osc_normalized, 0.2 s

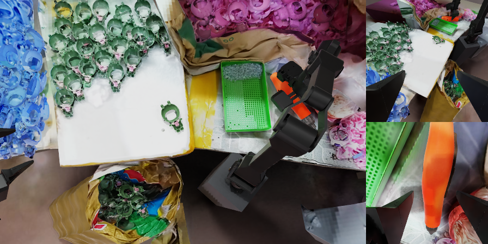R 241 -629 41, 2 -7 -100, 44 -90 7, 74. L 134 137 292, 36 -69 -63, -88 -47 1, 86. Camera -26 -215 905, 26 -4 -96, -15 -99 0

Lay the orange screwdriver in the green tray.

[0.003, -0.006, -0.074, -0.003, -0.002, -0.051, -0.72, 0.000, 0.000, 0.000, 0.000, 0.000, 0.000, -1.00]
